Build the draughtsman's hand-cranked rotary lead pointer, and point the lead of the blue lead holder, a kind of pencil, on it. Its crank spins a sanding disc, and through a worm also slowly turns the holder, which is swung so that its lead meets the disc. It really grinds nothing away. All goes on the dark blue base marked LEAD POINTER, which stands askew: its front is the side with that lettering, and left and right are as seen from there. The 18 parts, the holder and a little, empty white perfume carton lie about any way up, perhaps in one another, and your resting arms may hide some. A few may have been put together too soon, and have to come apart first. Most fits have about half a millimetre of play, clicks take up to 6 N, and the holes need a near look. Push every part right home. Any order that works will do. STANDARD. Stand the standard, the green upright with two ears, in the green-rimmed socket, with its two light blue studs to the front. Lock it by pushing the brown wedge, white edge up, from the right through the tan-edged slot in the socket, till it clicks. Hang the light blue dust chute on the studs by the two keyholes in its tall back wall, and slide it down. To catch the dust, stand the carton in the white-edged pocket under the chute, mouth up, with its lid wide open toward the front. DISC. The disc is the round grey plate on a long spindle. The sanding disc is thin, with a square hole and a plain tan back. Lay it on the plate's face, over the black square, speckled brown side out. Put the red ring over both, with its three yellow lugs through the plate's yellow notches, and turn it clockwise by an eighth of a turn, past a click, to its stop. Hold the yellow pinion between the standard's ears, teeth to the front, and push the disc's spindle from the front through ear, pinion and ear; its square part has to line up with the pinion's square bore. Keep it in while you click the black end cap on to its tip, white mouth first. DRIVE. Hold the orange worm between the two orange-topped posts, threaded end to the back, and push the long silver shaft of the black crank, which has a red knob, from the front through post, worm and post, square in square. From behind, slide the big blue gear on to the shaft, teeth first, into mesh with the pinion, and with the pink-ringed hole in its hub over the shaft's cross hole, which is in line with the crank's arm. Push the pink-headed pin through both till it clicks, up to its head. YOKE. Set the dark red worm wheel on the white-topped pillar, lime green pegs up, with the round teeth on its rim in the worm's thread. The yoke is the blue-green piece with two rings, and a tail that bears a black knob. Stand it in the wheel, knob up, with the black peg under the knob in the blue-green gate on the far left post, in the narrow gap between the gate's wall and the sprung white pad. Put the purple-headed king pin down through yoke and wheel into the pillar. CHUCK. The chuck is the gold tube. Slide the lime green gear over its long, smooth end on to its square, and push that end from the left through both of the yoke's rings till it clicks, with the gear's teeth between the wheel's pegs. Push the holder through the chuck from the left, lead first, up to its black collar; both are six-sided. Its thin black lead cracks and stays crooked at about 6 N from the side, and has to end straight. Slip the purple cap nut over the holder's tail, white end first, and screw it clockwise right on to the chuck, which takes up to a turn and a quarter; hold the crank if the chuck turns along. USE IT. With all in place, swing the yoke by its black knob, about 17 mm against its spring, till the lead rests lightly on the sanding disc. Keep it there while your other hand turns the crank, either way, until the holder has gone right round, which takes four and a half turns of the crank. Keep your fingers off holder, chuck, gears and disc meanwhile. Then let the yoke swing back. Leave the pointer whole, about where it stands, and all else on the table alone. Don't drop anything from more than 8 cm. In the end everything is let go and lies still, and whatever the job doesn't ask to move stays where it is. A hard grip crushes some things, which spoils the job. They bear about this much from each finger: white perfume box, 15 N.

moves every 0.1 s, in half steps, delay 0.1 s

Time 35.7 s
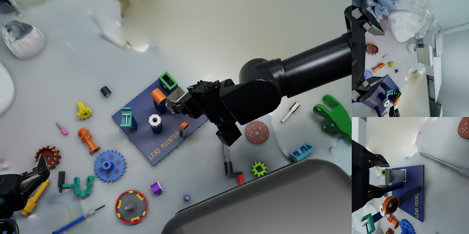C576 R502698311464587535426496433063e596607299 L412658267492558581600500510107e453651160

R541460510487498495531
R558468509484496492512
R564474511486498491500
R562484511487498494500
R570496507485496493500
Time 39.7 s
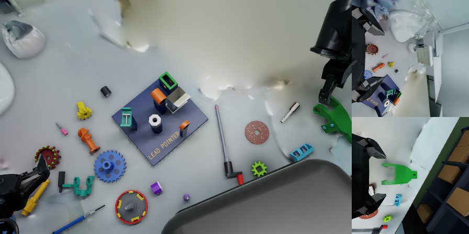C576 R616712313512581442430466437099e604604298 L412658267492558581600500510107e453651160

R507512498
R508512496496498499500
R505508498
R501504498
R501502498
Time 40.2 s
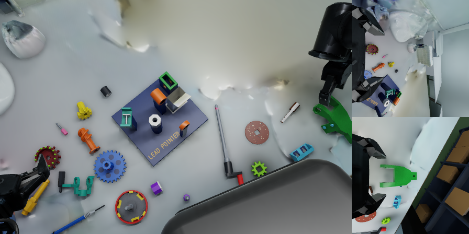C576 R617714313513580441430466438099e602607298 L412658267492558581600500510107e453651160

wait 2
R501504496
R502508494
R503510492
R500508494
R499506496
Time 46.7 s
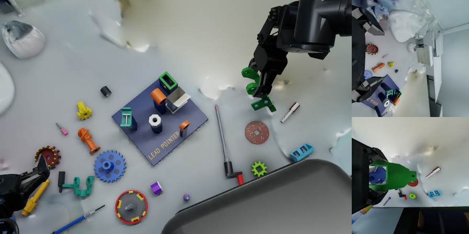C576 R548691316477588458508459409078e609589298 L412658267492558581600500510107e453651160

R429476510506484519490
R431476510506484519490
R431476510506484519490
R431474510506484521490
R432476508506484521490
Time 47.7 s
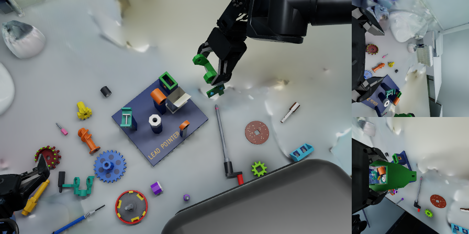C576 R515679321459581459543477413078e598590303 L412658267492558581600500510107e453651160

R430476508506484521490
R432478508506484519490
R436480508505486516490
R443482506504488514490
R456486504504490512490
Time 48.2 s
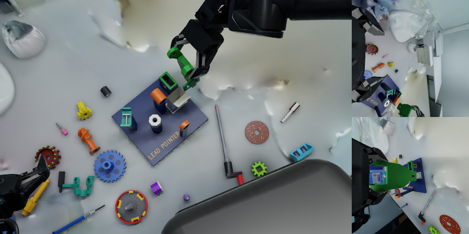C576 R498673324451575456558491419078e589594305 L412658267492558581600500510107e453651160

R465496505503492510490
R472506503501494509490
R475508500502494507490
R481508500501496504490
R483504501501496504490
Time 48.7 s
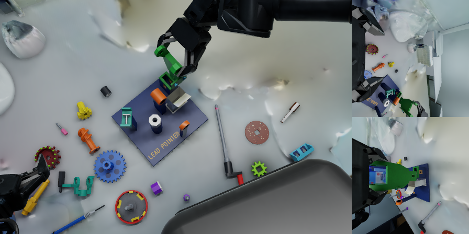C576 R491674325448572455563497422078e584597305 L412658267492558581600500510107e453651160

R485504501
R485502499501498503490
R485500499501496504490
R487502502
R489504501501498503490
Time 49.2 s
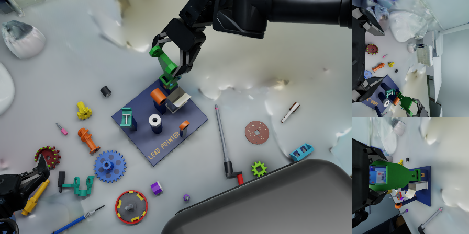C576 R489675325447571454564499424078e581599305 L412658267492558581600500510107e453651160

R492500499
R494498500
R496498499
R496498499
R496498499
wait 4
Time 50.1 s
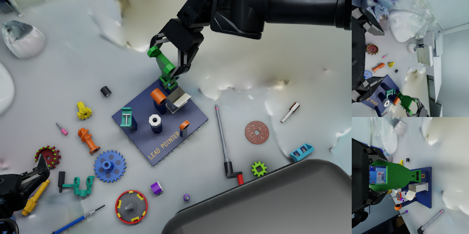C576 R488675325446571454565500424078e580600305 L412658267492558581600500510107e453651160

R500502500
R502504501
R502508501
R502512501
R500514500
R500510500
R501510498
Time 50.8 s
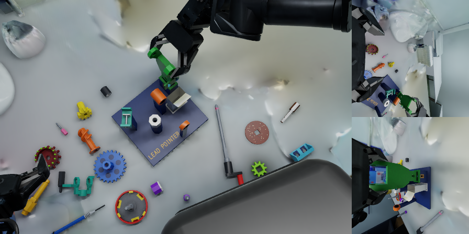C576 R488677325446571454565500424078e579601305 L412658267492558581600500510107e453651160

R502510501
R502512501
R503510499
R503512499
R503516499
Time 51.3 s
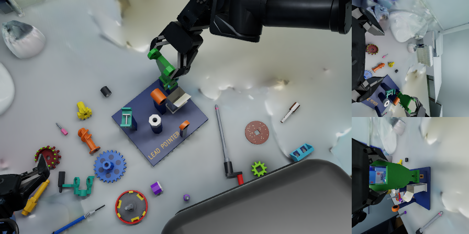C576 R488679325446571454565500424078e578602304 L412658267492558581600500510107e453651160

R502516501
R502510501
R502510501
R500512500
R500514500
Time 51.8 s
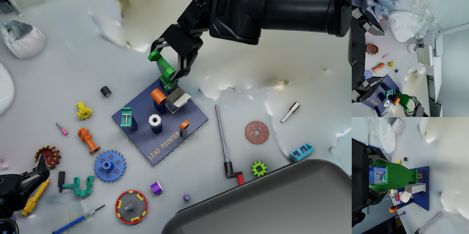C576 R488681325446571454565500424078e577604304 L412658267492558581600500510107e453651160

R502510501
R502508501
R502510501
R502514501
R500510500
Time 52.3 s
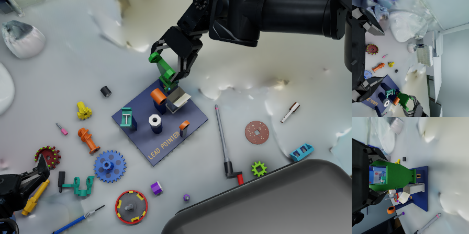C576 R488683325446571454565500424078e576605303 L412658267492558581600500510107e453651160

R500510500
R502512501
R502512501
R502510501
R500510500
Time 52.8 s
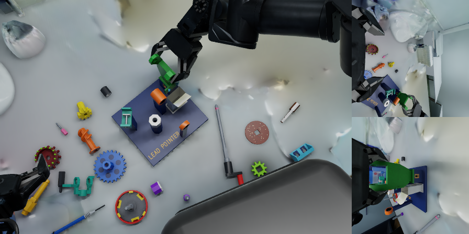C576 R488686325446571454565500424078e575607303 L412658267492558581600500510107e453651160

R500512500
R502512501
R502508501
R502508501
R504508499
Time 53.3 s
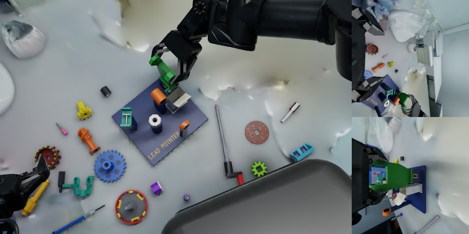C576 R488688325446571454565500424078e574608303 L412658267492558581600500510107e453651160

R504506499
R500500500
hold
hold
hold
hold
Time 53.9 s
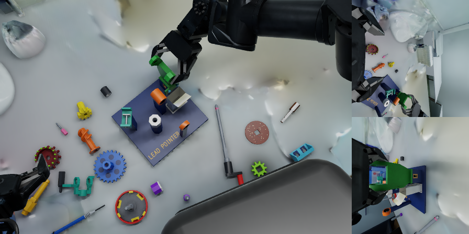C576 R488688325446571454565500424078e574608302 L412658267492558581600500510107e453651160

R502500501500500500514
R502500501500500500510
R502500501500500500507
hold
hold
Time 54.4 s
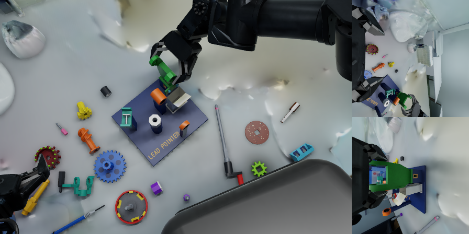C576 R488688325446571454565500424087e575608303 L412658267492558581600500510107e453651160

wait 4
R510488508
R518476517
R522468522
R522466522
R513478513
R502492505
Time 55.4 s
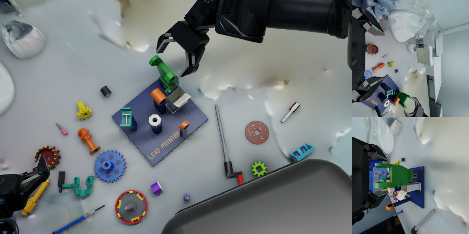C576 R492682329446571454565500424087e578605303 L412658267492558581600500510107e453651160

hold
hold
hold
R512486508500500500460
R527472520500500500460
R550482519497512497464
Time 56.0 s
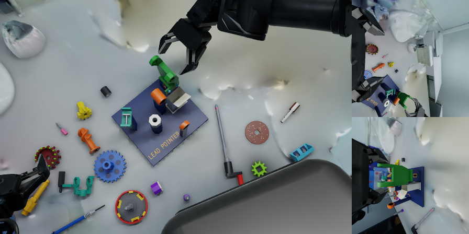C576 R495680330447571454565500424057e582603303 L412658267492558581600500510107e453651160

R565502507494520494483
R574516500492522491494
R573520497491522490500
R572522495491522490500
R570522494492522491500
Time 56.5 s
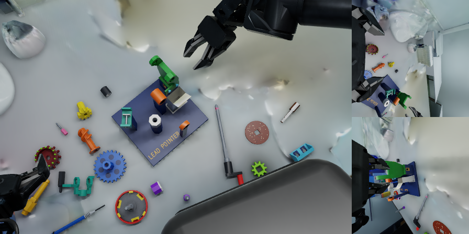C576 R510682331443571459551491415041e594600302 L412658267492558581600500510107e453651160

R570522492491524490500
R570524492489528490500
R555520493492522491500
R553518493491522490500
R556518492489530490500
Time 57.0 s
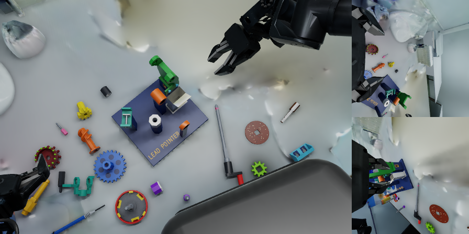C576 R525687330441573465531481407041e607598298 L412658267492558581600500510107e453651160

R559518495487534487500
R553514493487532487500
R544508494487532487500
R542506495487532487500
R535504497487532487500
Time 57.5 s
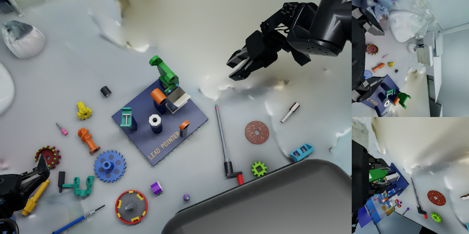C576 R538691328440576475500468405041e616596293 L412658267492558581600500510107e453651160

R532504498487532487500
R526500498489532488500
R523498500489532488500
R522498499487532487500
R521498501487532487500
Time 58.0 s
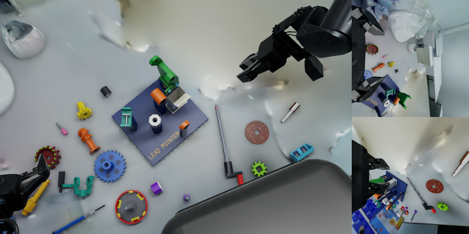C576 R545692328443580484468460414041e621594290 L412658267492558581600500510107e453651160

R521498501489532488500e513504487
R521498501489532488500e513506487
R522502493487532489500
R523506493487532487500
R527508494487532487500
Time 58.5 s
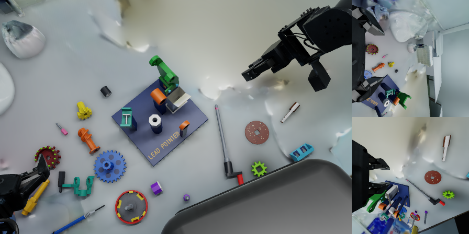C576 R550692328448585491440456433041e623594288 L412658267492558581600500510107e453651160

R529508495487532487500
R532510492487532487500
R532512492487532487500
R537514491486534487500
R537516491487534487500
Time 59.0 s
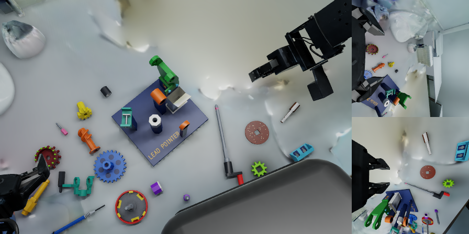C576 R556693326456590496418458460041e626594286 L412658267492558581600500510107e453651160

R539520490487532487500
R541522484486532487500
R543522485487532487500
R543524485487532487500
R544526481486532487500
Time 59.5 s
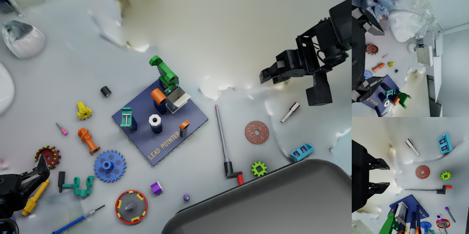C576 R566697325465594498407465492041e629594282 L412658267492558581600500510107e453651160

R547528480486532487500
R549530479487534487500
R549530479487534487500
R550530477486532487500
R550530477486532487500
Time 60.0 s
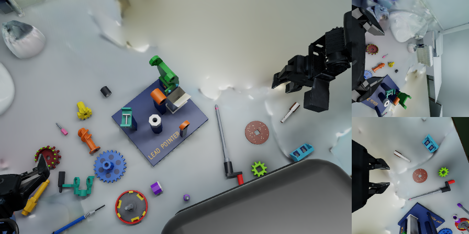C576 R577704321475597496406476524041e632595278 L412658267492558581600500510107e453651160

R552532478486532487500
R554532478486532487500
R549530481487530487500
R542526483491524490500
R533520484492520491500
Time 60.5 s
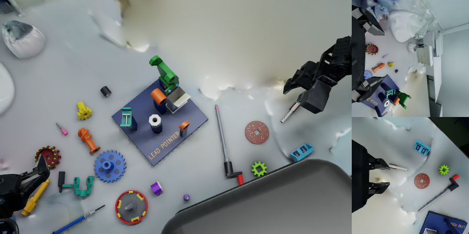C576 R588711317483598491415490552041e634596276 L412658267492558581600500510107e453651160

R523512489494512494500
R516510491495508496500
R516510491495510496500
R516512491495510496500e503510492
R513510492497508497500
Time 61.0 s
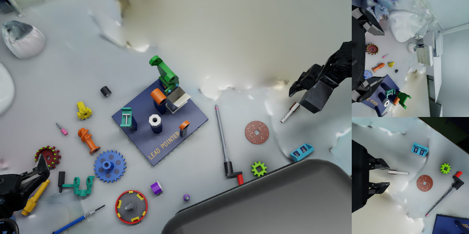C576 R593713316486598489421496562041e634597276 L412658267492558581600500510107e453651160

R514510490497506497500
R514508490495506496500
R512506496497506497500
R510506495497506497500
R506506494
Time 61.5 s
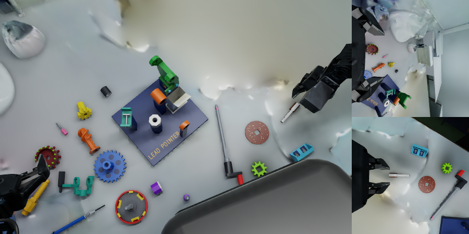C576 R596715315488598487426500567041e634598275 L412658267492558581600500510107e453651160

R503504497
R501504496
R499502496
R499502496
R499502496
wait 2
